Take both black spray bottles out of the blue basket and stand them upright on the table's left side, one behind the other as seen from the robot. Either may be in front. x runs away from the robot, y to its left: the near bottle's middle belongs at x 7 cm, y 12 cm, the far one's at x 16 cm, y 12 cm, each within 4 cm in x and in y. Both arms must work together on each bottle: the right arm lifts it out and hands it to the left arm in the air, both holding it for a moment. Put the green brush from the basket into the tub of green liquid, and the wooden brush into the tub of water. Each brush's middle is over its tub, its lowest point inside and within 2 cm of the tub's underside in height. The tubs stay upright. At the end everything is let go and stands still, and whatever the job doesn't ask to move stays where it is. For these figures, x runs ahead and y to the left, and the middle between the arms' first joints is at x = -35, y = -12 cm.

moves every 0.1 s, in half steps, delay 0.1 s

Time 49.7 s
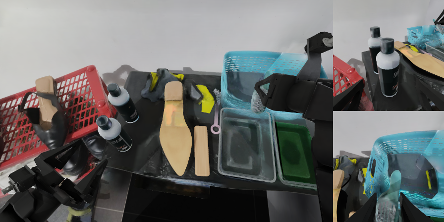C562 R562587300491568573598519495034e575591198 L453590274554518582583501445081e403581161

R605496390506520473490e478542392
R588496398502520475490e481530408
R567494422501516480490e484520432
R536494452501508490490e488510459
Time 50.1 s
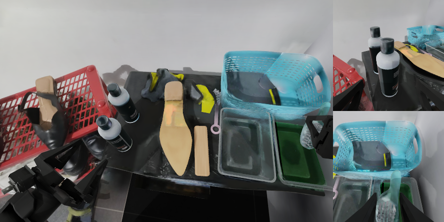C562 R578587283510568573599502484034e573597183 L453590274554518582583501445081e403581161

R510494482e492504485
R498496498
R494500501
R496502501
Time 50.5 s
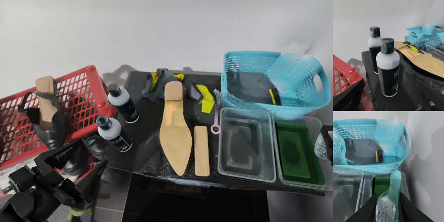C562 R580586281512567573598501483034e572598180 L453590274554518582583501445081e403581161

R496502501
R496502501
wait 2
R498532498490500501490
R498562498480500503490
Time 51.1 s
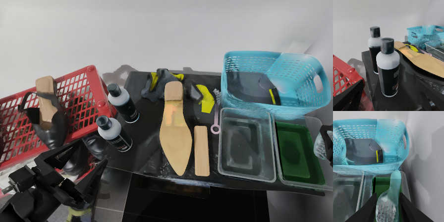C562 R580588281512569572598501482034e572598179 L453590274554518582583501445081e403581161

R498562500482500503490
R498572498478500503490
R496578499475498506490
R496566501480498505490
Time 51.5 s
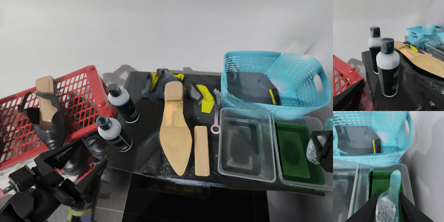C562 R580598280511577563598501482034e572598179 L453590274554518582583501445081e403581161

R496566503480498505490
R496572503477498505490e516496510
R496560503480498503490e518494512
R497530505490498499516
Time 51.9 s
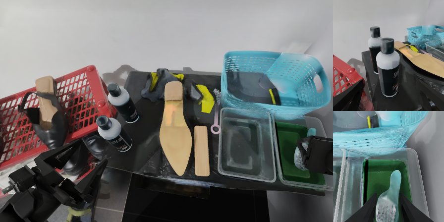C562 R579610279508585553598502482034e572598179 L453590274554518582583501445081e403581161

R505504507498500498516
R505502507498498498514
R505502507
R505502507
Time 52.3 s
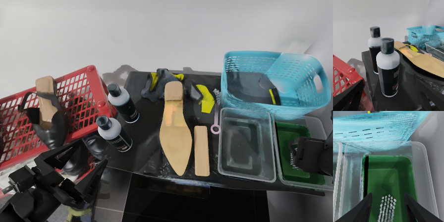C562 R579611279508585552598502482048e572598180 L453590274554518582583501445081e403581161

R503498510
R501496508
R498448502516500498500
R495402495528500496500
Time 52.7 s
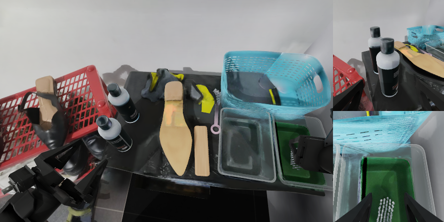C562 R579610280508585553598501482048e573597180 L453590274554518582583501445081e403581161

R486364490542500494500
R484360484544500494500
R485420480526500496500
R491474483510502499500
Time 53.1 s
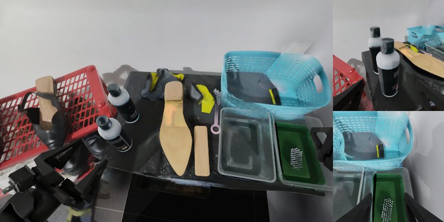C562 R579585280512568572598501483048e573598180 L453590274554518582583501445081e403581161

R492508487
R490510487
R490508489
R490508489
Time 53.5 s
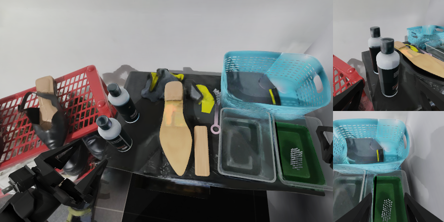C562 R578586279512568572598501482048e573598179 L453590274554518582583501445081e403581161

R493504491
R495498495
R500496498
hold
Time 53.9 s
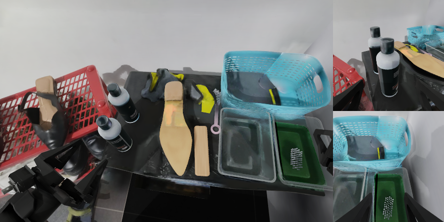C562 R578586278512568572598501482048e572598178 L453590274554518582583501445081e403581161

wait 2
R494502501498498500500e500500502
R476508503e501500506
R451514509496496499500e499498510
R427526511492494497500e498498516
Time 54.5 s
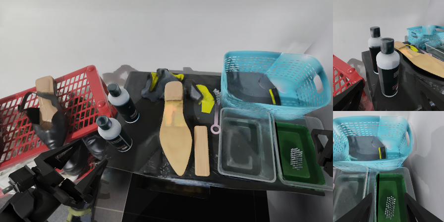C562 R572587279513569572598500482048e572598180 L453590274554518582583501445081e403581161

R406534510490492497500e495498521
R390542508487490496500e494496525
R381544501487488494500e492496527
R376540494491488491500e490496530
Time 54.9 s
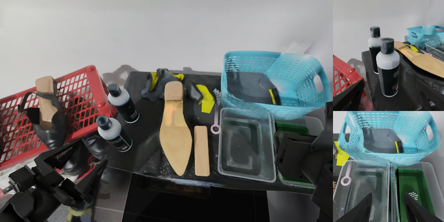C562 R554592279511572568599498486048e570598182 L453590274554518582583501445081e403581161

R377536488494488489500e488494532
R376534480497486490500e486494532
R385530474499488490500e485494533
R399524472500490488500e484494531
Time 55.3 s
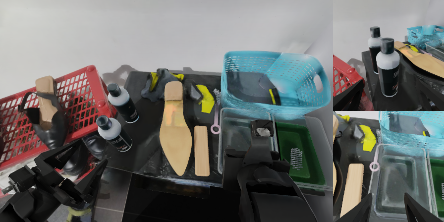C562 R528599271511573568599492492048e567597186 L453590274554518582583501445081e403581161

R411518472503488490500e486494530
R430514478505490491500e490494528
R454508487505494491500e495494523
R473506498503496493500e497494521
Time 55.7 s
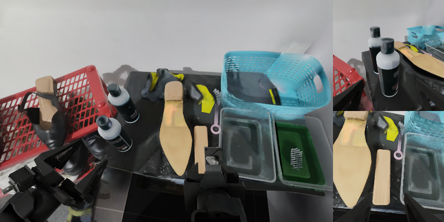C562 R515601265510571570599489497048e565597188 L453590274554518582583501445081e403581161

R491500509503498495500e500494516
R502500516
R506500515
R506500515
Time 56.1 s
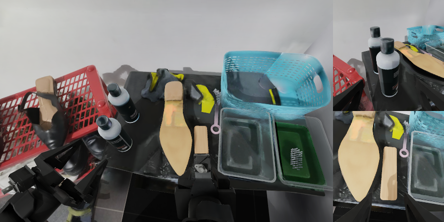C562 R514601264509570570599489498048e565597189 L453590274554518582583501445081e403581161

R506500515
R506500515
R504500512
R503502506
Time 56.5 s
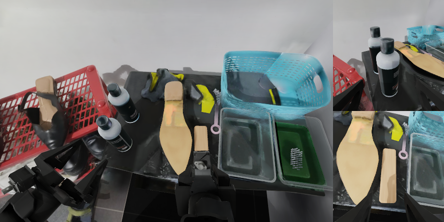C562 R514601266510570571599488498048e565596190 L453590274554518582583501445081e403581161

hold
hold
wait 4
R502530502494502499500e500500502
R507586505484508498500e500500502
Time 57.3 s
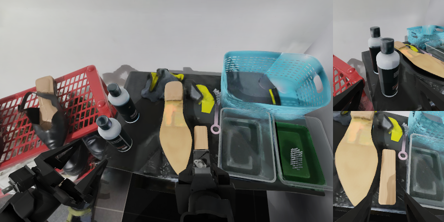C562 R514602266511570570599488497048e565596191 L453590274554518582583501445081e403581161

R510606503479510495500e500500502
R510568497487506494500e500500500
R502520498
hold
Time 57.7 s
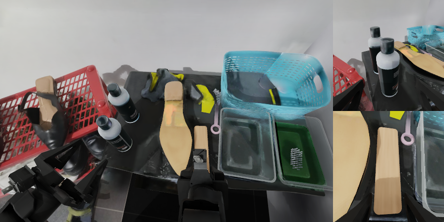C562 R516616267515576563599485494048e565596191 L453590274554518582583501445081e403581161

hold
hold
R498498498500500500460
R498498498500500500460
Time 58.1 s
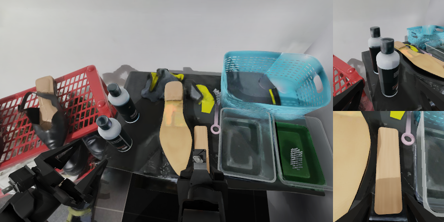C562 R516616267515576563599485494039e565596191 L453590274554518582583501445081e403581161

R500498500500498500462
R500498500500500500462
R498498500500500502462
R500456500506498501490
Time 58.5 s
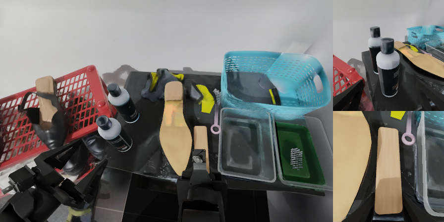C562 R516616267515576563599485494038e565596192 L453590274554518582583501445081e403581161

R502414500512498500490
R507380505531500502490
R521378505536504501490e498506484
R518434495520502501490e497508476
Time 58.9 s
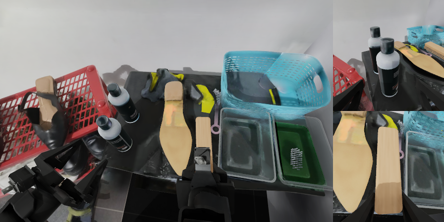C562 R517597268517564575598483492038e565595193 L453590274554518582583501445081e403581161

R511482490503504508490
R504512487
R503508492
R503506492
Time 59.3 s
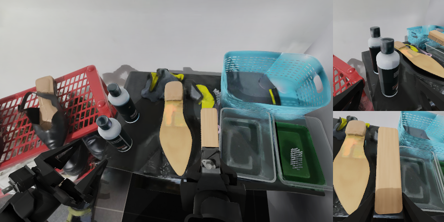C562 R518594268517563576598485491038e565596192 L453590274554518582583501445081e403581161

R505506491
R503504492
R501502496
hold
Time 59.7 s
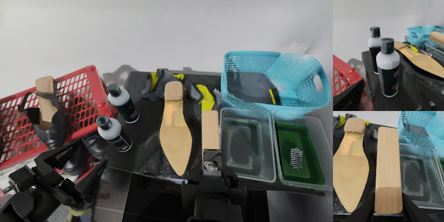C562 R518595267517564575598485490038e566596191 L453590274554518582583501445081e403581161

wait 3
R529500508500508502490
R559498514499514504490
R563496515499514504490
R569498518499514504490e515504476
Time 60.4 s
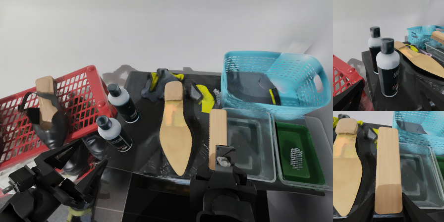C562 R527595269520565573598488484038e567596189 L453590274554518582583501445081e403581161

R572500522499514506490e506506473
R566504513497516507490
R546528508491512505490
R540548510483510507490
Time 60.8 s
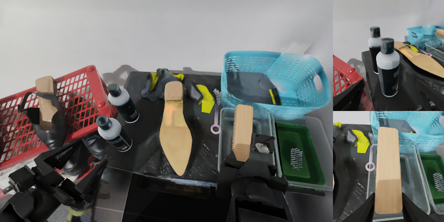C562 R537598271521570568597495476038e570597186 L453590274554518582583501445081e403581161

R540548510484510502490e498504488
R527564508482506499490e490504487
R510580499476504503490
R495580495474502504490
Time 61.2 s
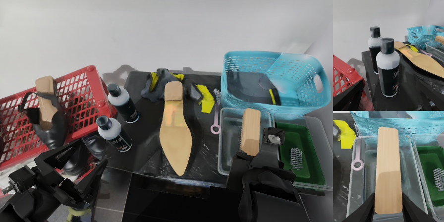C562 R542607272522577560596494473038e570597184 L453590274554518582583501445081e403581161

R500546500486502500514
R498520502494502499512
R496510503498500498512
R496510503
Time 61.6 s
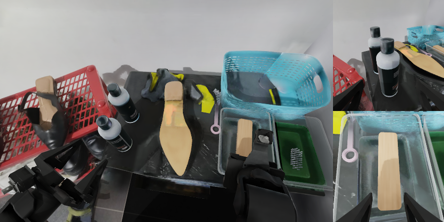C562 R542611272522580556596493473049e569597184 L453590274554518582583501445081e403581161

R498510500
R498510500
R498508500
R494454499512500496500
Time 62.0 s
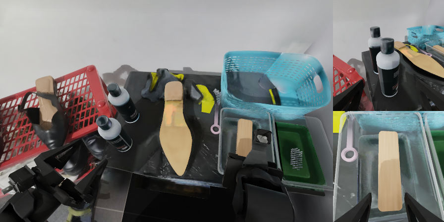C562 R542612272522580555596493473049e569597184 L453590274554518582583501445081e403581161

R493404495525498492500
R479366493540494494500
R475356492544492494500e477504491
R480412491526494498500e478506491
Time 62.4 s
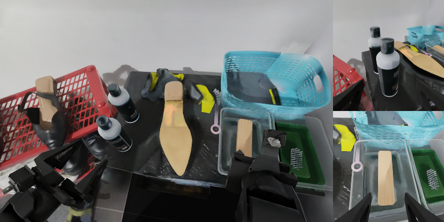C562 R541593271528565570595489472049e568598184 L453590274554518582583501445081e403581161

R486466490509498507500
R499494494
R501496494
R501498496
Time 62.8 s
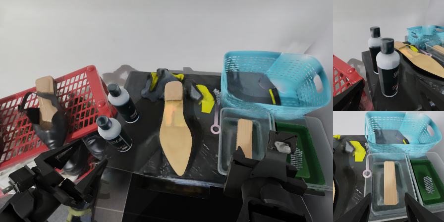C562 R539589271526563573596493473049e565598184 L453590274554518582583501445081e403581161

R503498495
R501496496
R503496495
hold
hold
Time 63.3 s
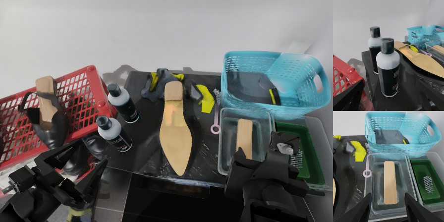C562 R539588270525563573596493473049e565598184 L453590274554518582583501445081e403581161

hold
hold
hold
hold
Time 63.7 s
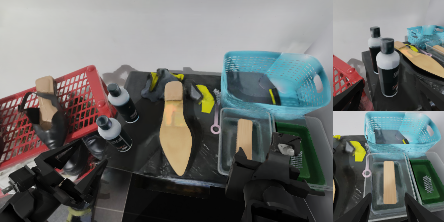C562 R539588270526563573596493473049e566598183 L453590274554518582583501445081e403581161

hold
hold
hold
hold
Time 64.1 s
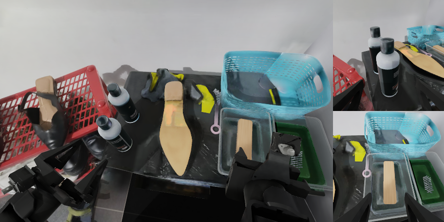C562 R539588270526563573596493473049e566598183 L453590274554518582583501445081e403581161

hold
hold
hold
hold
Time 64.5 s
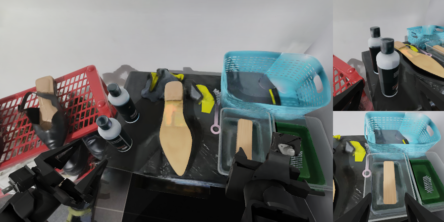C562 R539588270526563573596493473049e566598183 L453590274554518582583501445081e403581161

done
